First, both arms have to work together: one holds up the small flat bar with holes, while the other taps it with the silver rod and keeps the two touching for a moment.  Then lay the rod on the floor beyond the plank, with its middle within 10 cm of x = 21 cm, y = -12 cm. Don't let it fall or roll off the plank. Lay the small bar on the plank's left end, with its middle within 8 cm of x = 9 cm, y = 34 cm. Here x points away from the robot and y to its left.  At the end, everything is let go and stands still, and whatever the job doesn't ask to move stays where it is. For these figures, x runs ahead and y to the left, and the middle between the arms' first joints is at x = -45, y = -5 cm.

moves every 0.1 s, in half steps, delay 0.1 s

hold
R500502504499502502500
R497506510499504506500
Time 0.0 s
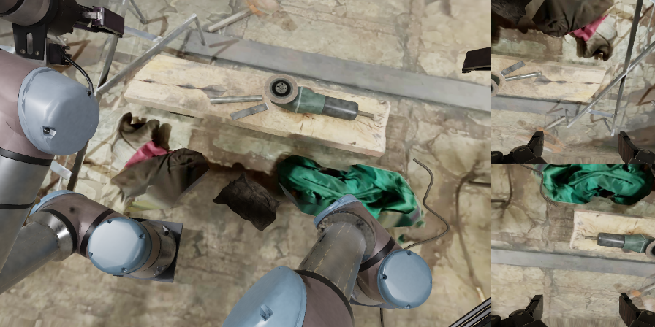C572 R606613330509587549401502514088 L429616354507588548401501514087

R495508518498508508500
R494512528498510512500
R492516536496514516500
R487522545494518520500
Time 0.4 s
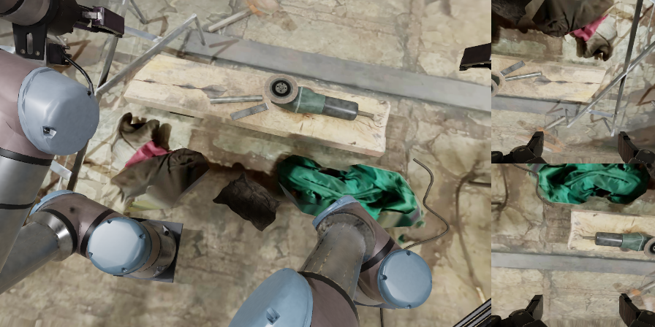C572 R605614332507588548401499516088 L429616354507588548401501514087

R483528552493522521500
R477532560491524525500
R470538568490528527500
R464544576488530527500
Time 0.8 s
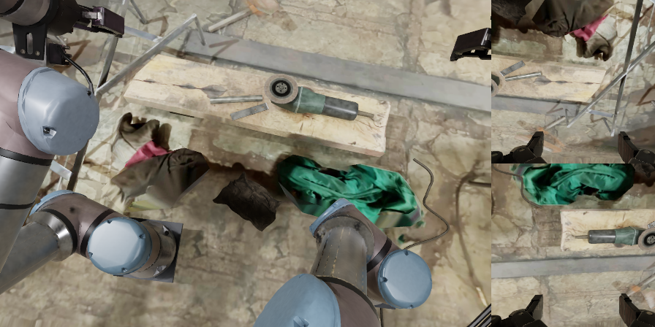C572 R603618338503589545404491525088 L429616354507588548401501514087

R456552583487532529500
R447558590485534528500
R437566593482538529500
R426572596480540528500
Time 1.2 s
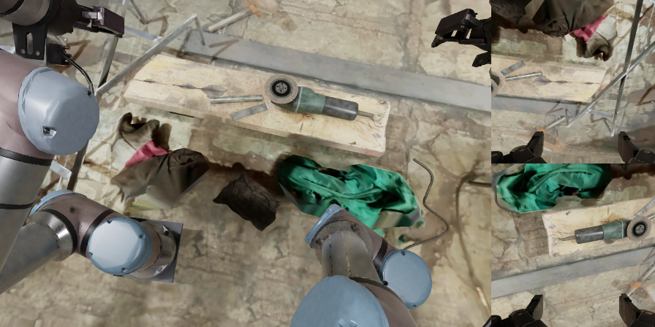C572 R598624348498592540409481538088 L429616354507588548401501514087

R416580598479542527500
R404588598478544524500
R393594597476544523500
R381602595475546521500
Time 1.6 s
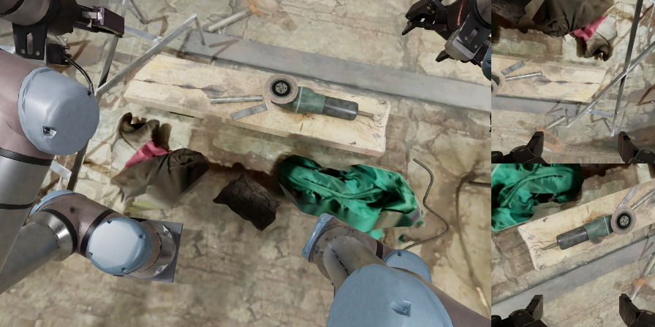C572 R589633359493594533420475554088 L429616354507588548401501514087

R369608591474546518500
R359614586474546515500
R349618578475548514500
R341624569474548511500
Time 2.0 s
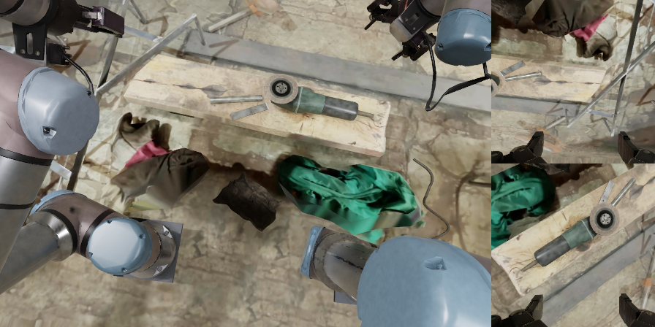C572 R572647371490597523436476573088 L429616354507588548401501514087

R335626559476548507500
R330630550477546506500
R327632539478546504500
R328632528479544500500
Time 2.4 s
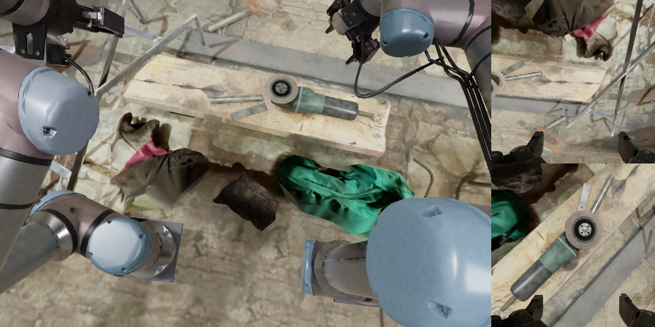C572 R552662378490598514453483586088 L429616354507588548401501514087

R329632518480544499500
R332628508481542497500
R337626499482540495500
R346620490485538494500
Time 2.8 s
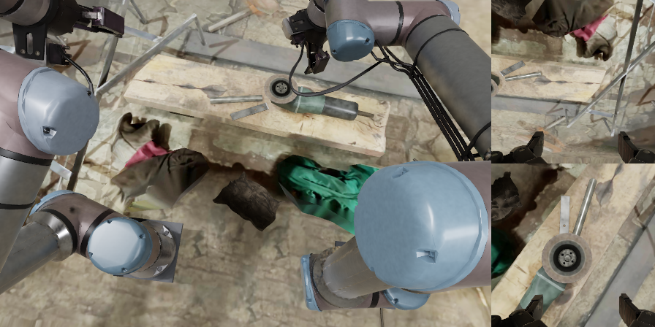C572 R532678380493599508469491595088 L429616354507588548401501514087

R355614483488536493500
R366608478490532493500
R377600475490530493500
R391590475492526494500
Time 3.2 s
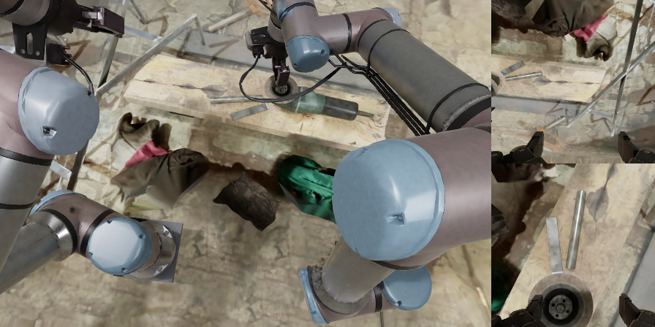C572 R515691378496600503483496598088 L429616354507588548401501514087

R407578475494522494500
R421566478496520495500
R438552480496516495500
R456538485497510496500
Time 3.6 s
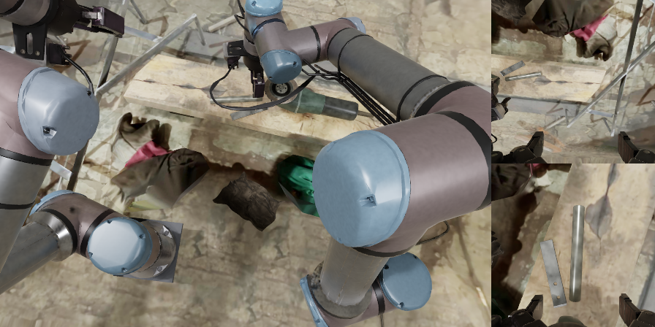C572 R504700375499600501492499600088 L429616354507588548401501514087

R472524492499506497500
R484514496
R491508500
R496504500
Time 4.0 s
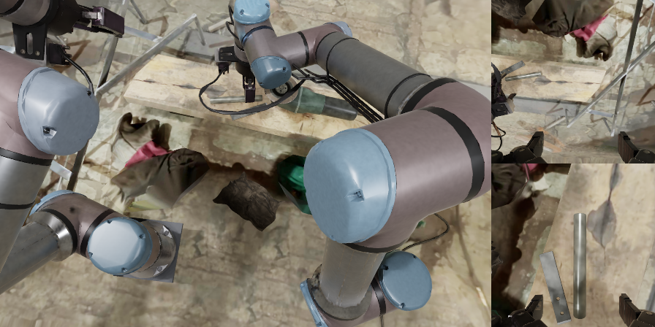C572 R501703374500600500495500600088 L429616354507588548401501514087

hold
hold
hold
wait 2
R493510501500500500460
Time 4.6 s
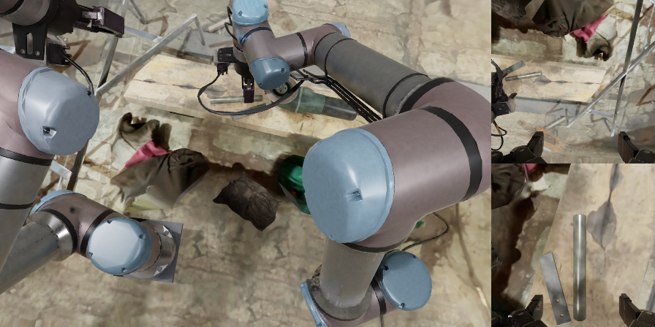C572 R500703374500600500495500600088 L429616354507588548401501514087

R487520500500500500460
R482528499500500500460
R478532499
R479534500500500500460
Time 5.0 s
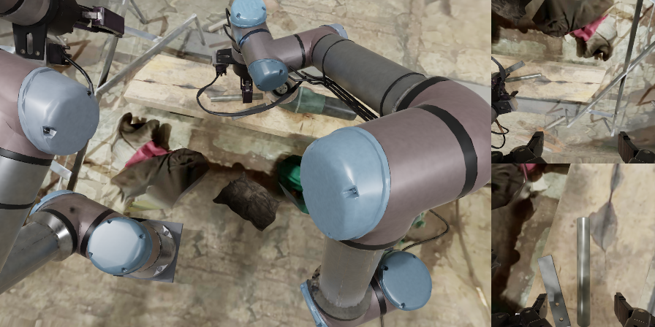C572 R499706374500600500495500600063 L429616354507588548401501514087

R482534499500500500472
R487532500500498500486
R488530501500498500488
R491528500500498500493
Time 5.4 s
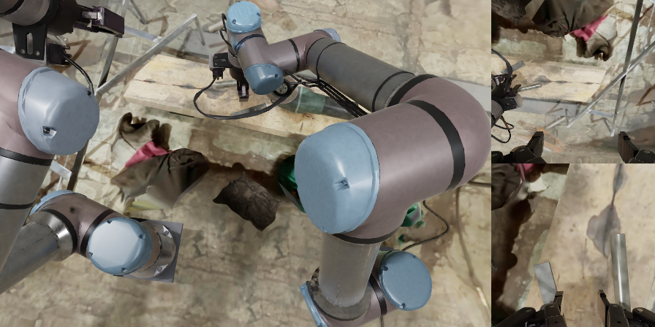C572 R497710374500600500494500600037 L429616354507588548401501514087

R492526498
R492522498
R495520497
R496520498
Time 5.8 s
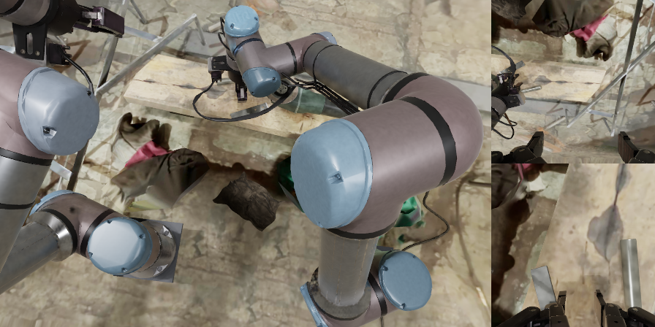C572 R496712375500600501494499600035 L429616354507588548401501514087

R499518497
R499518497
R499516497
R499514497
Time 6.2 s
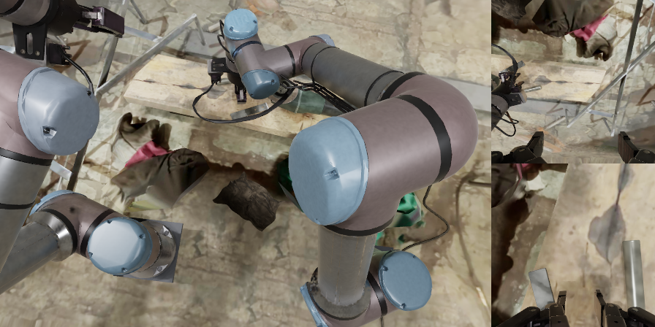C572 R495714374500600501494499600035 L429616354507588548401501514087

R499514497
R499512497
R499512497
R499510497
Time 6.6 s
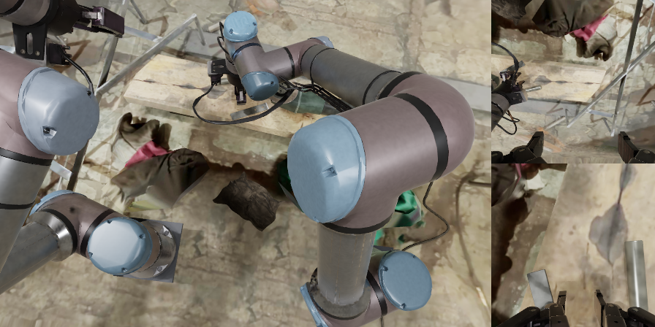C572 R495716374500600501494499600035 L429616354507588548401501514087

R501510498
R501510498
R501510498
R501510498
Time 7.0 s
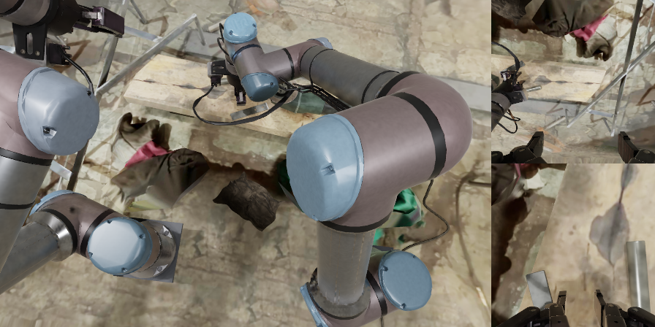C572 R495717374500600501494499600035 L429616354507588548401501514087

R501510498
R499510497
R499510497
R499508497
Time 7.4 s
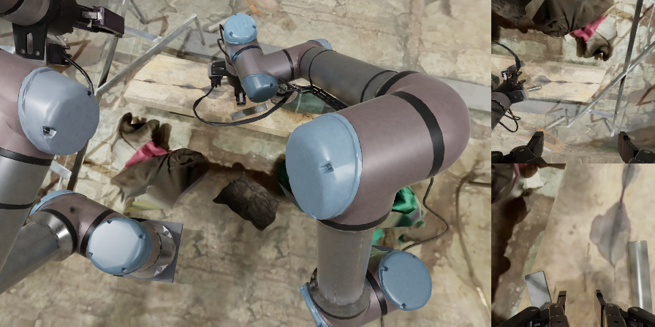C572 R495718374500600501494499600035 L429616354507588548401501514087

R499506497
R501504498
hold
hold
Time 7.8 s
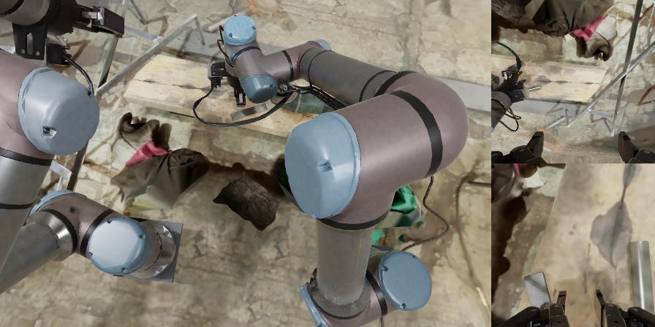C572 R495719374500600500494500600035 L429616354507588548401501514087

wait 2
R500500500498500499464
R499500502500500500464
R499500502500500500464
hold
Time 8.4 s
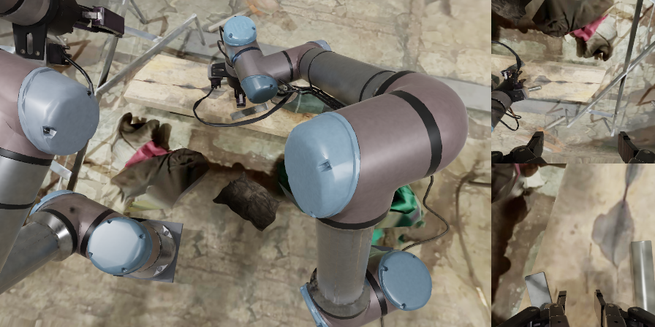C572 R495719374500600500494500600031 L429616354507588548401501514087

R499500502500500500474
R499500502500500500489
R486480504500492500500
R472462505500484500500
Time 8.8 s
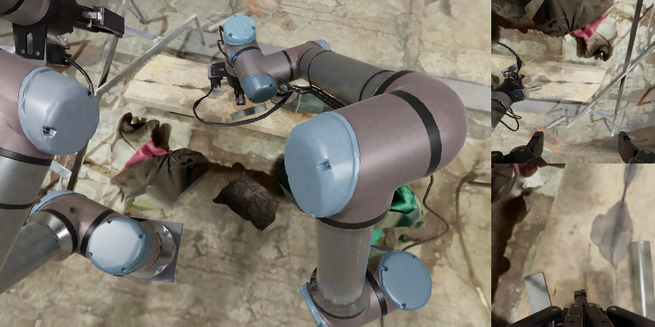C572 R495719374500600500494500600000 L429616354507588548401501514087

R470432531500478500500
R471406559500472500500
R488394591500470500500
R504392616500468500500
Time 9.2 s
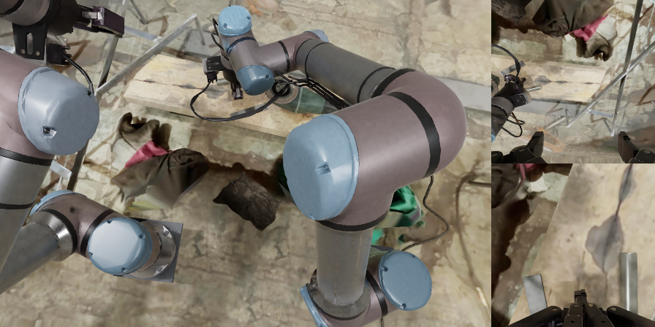C572 R492712378500600500486500599000 L429616354507588548401501514087

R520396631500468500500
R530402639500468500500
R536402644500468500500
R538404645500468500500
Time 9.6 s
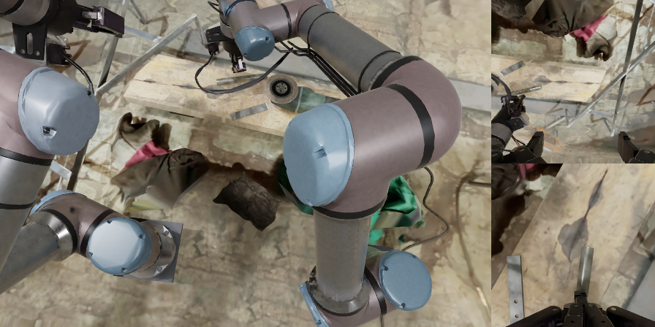C572 R493700393500600500473500596000 L429616354507588548401501514087

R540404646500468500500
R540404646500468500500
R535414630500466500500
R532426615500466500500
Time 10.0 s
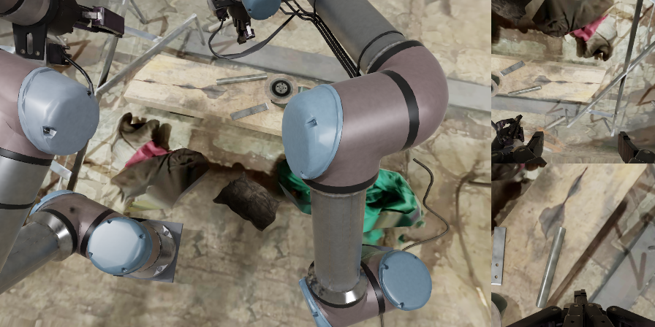C572 R498687413500600500458500591000 L429616354507588548401501514087

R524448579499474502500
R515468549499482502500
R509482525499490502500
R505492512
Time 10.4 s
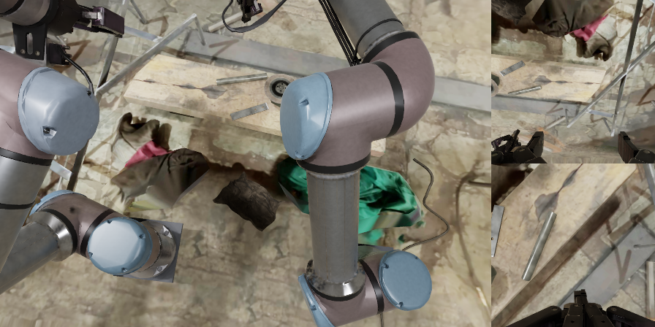C572 R500681421500600500450500586000 L429616354507588548401501514087

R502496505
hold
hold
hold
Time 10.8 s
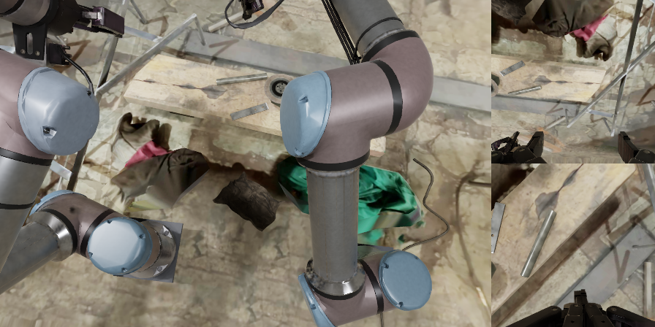C572 R501680423500600500448500586000 L429616354507588548401501514087

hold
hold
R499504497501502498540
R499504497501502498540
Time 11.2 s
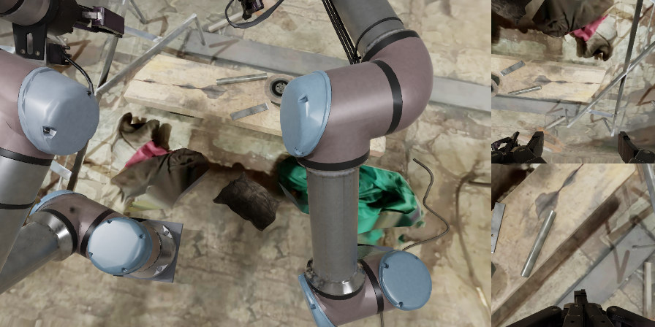C572 R501680423499600500448500586000 L429616354507588548401501514087

R500506496501500498540
R500504496500500500540
R498504495500500500540
R498502495500500500540
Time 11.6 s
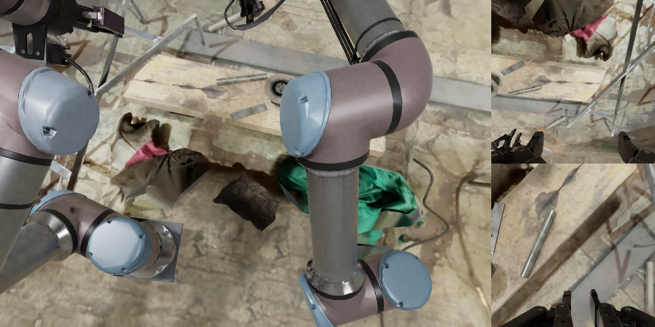C572 R501682422500600500449500586039 L429616354507588548401501514087

R498500495500500500540
R499498497500500500540
R499496497500500500540
R498494499502500501530
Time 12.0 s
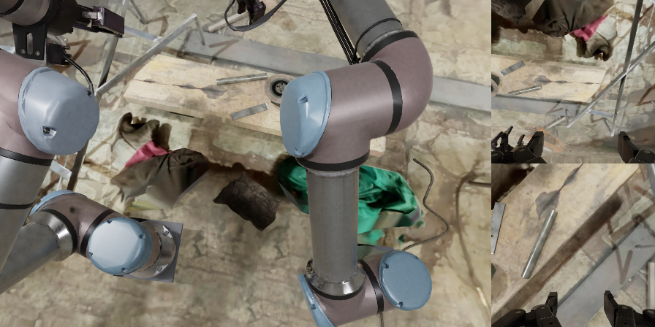C572 R501682422500600499449501586065 L429616354507588548401501514087

R498494499502500501515
R498496499502500501508
R500496500500500500505
hold
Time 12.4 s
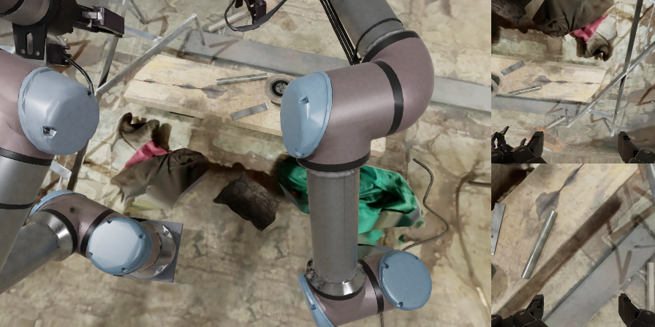C572 R501681421500600500449500586088 L429616354507588548401501514087

hold
hold
R500510496500502500500
R497536480500512500500
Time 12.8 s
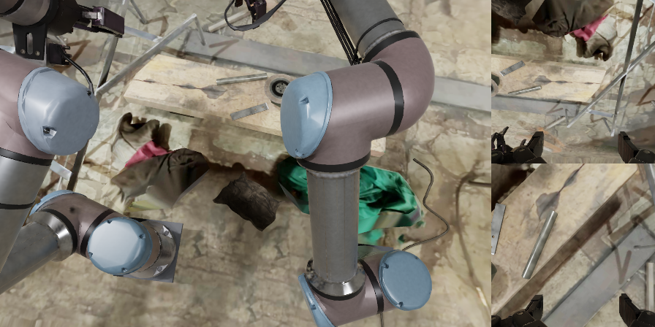C572 R501681421500600500449500586088 L429616354507588548401501514087

R494572456500524500500
R491606427500536500500
R492634396501548498500
R495652370500554500500
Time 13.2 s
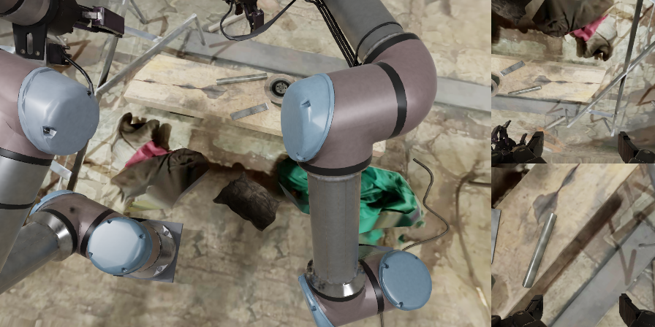C572 R500690416500600499458500591088 L429616354507588548401501514087

R498652356500556500500
R503636359500550500500
R504606382500540500500
R504570416500526500500
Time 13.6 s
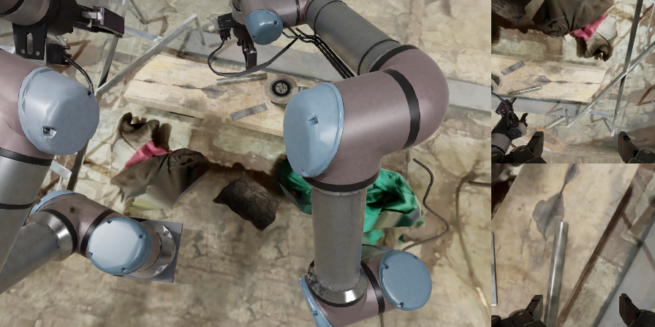C572 R500706402500600499477501597088 L429616354507588548401501514087

R504540450500516500500
R503520472500508500500
R502510488
R501504494
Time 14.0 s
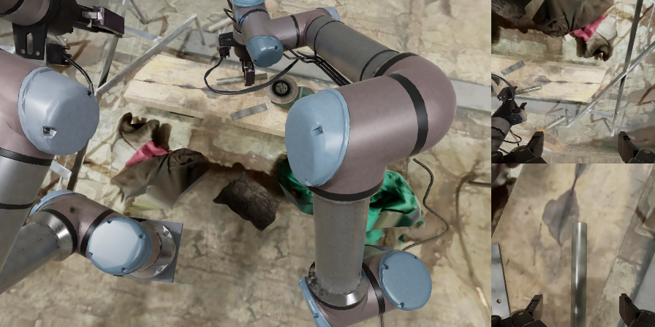C572 R500712394500600499485501599088 L429616354507588548401501514087

R500502496
hold
hold
hold
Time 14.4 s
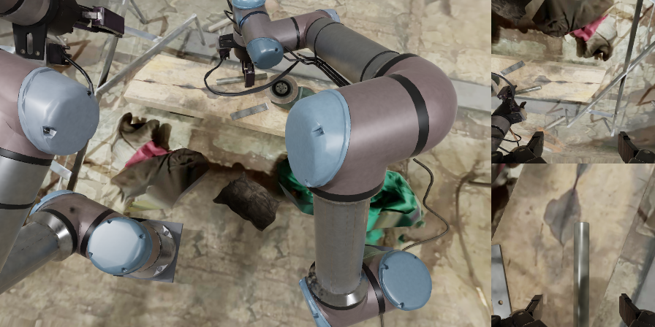C572 R500713393500600499486501599088 L429616354507588548401501514087

hold
hold
R499506502500500500460
R498510504500500500460
R498514504500500500460
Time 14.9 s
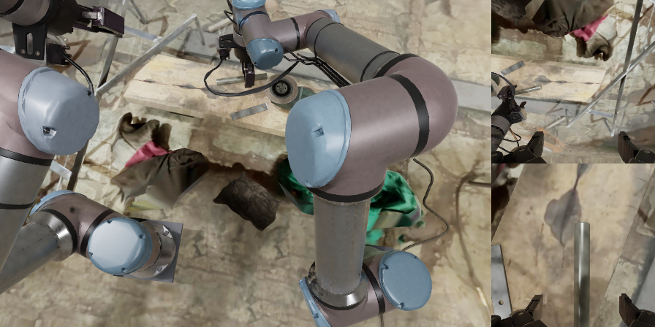C572 R500713393500600500486500599088 L429616354507588548401501514087

R496518503
R497520501500500500465
R497520501500500500480
R499518502500500500495
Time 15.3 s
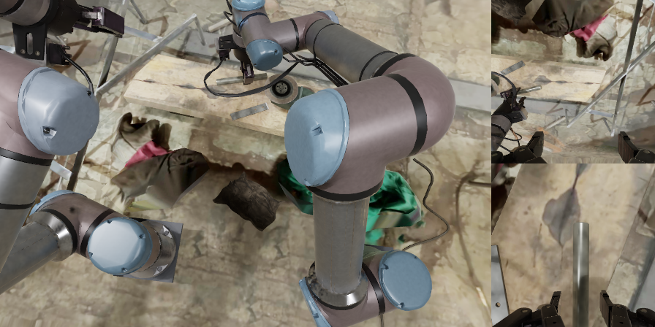C572 R500714394500600500486500599047 L429616354507588548401501514087

R500518500
R500518500
R500516500
R500516500
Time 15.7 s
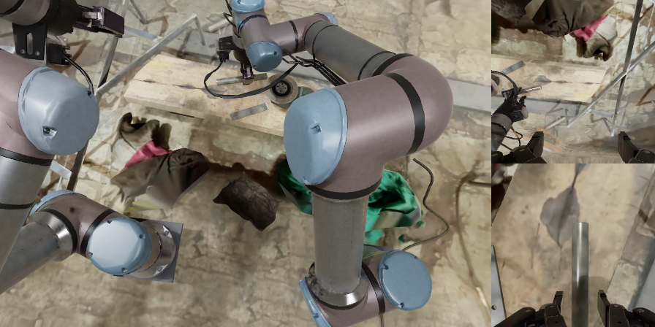C572 R500715394500600500486500599043 L429616354507588548401501514087

R500514500
R501514498
R499514497
R499514497
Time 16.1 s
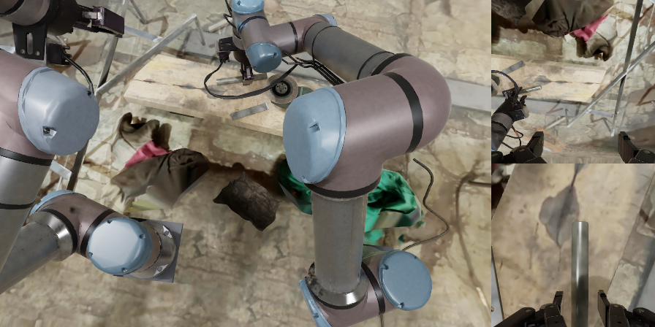C572 R500716394500600500486500599043 L429616354507588548401501514087

R499514497
R501514498
R501514498
R500514500
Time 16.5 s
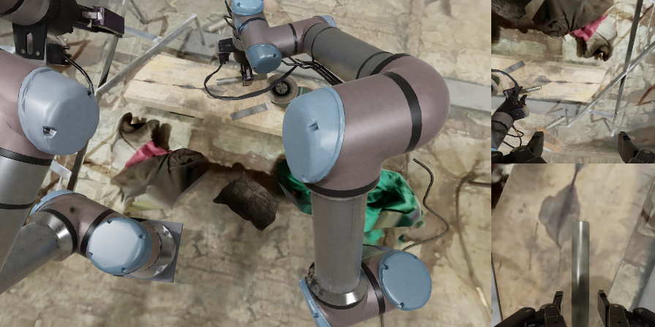C572 R499717394500600500486500599043 L429616354507588548401501514087

R500514500
R500512500
R501510498
R501508498
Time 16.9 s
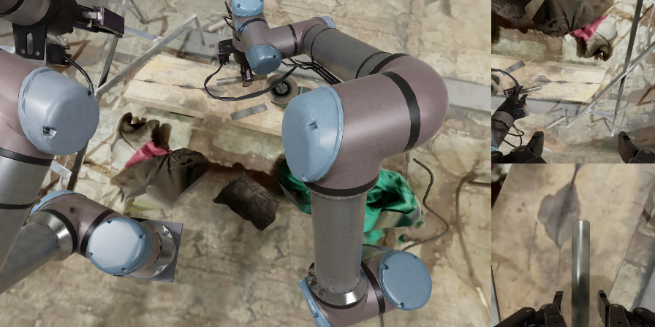C572 R499718394500600500486500599043 L429616354507588548401501514087

R501508498
R501506498
R500504500
hold
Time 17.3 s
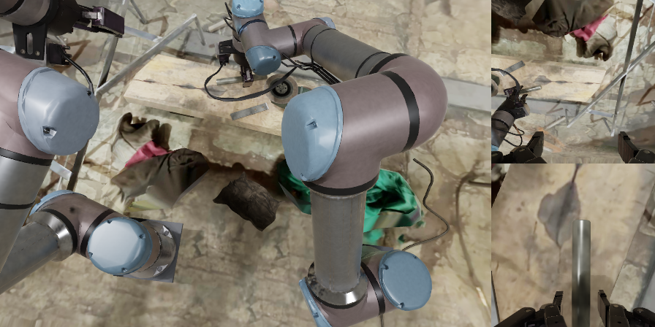C572 R499719394500600500486500599043 L429616354507588548401501514087

hold
hold
hold
hold
R500498500500500500460
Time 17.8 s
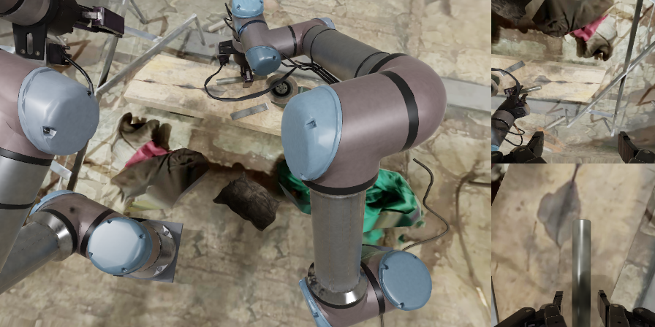C572 R499719394500600500486500599043 L429616354507588548401501514087

R500500500500500500460
R500500500500500500460
hold
R500500500500500500466
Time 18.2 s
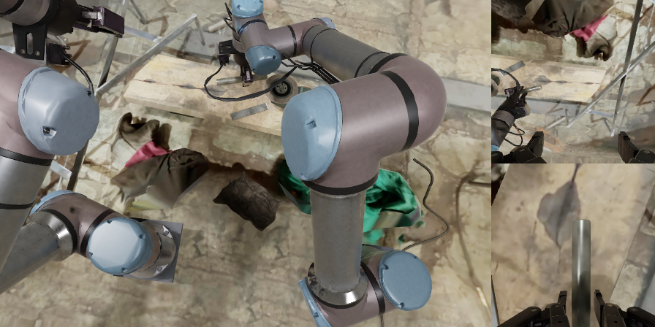C572 R499719394500600500486500599022 L429616354507588548401501514087

R500500500500500500478
R497474510500490500478
R494450520500482500478
R494410545500472500490
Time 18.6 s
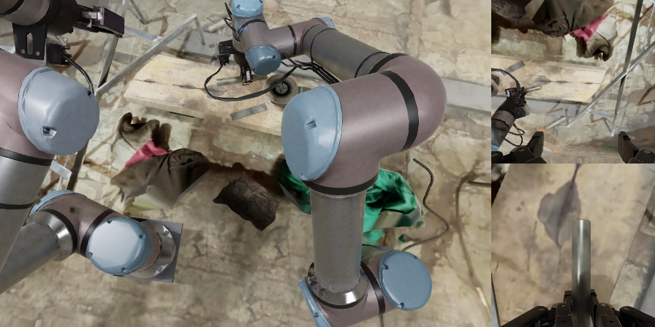C572 R499718394500600499484501599023 L429616354507588548401501514087

R494378567502468501490
R498356592502464501490
R501384578502472501490
R506380587502472501490
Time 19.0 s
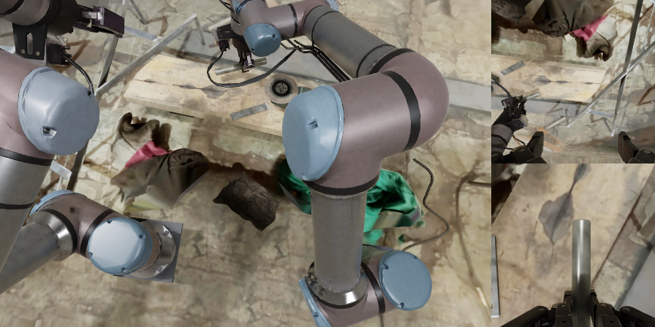C572 R499704402500600500471500596023 L429616354507588548401501514087

R511384594500470500490
R512372609500468500490
R513378607500466500490
R513388598500464500490
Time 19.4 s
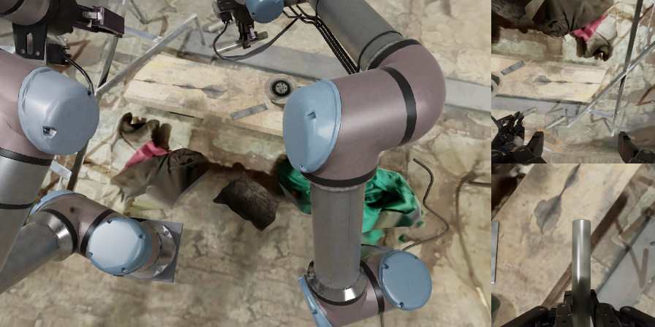C572 R500690414500600500460500591023 L429616354507588548401501514087

R511420569500472500490
R506448544500480500490
R506472523500488500490
R502486513
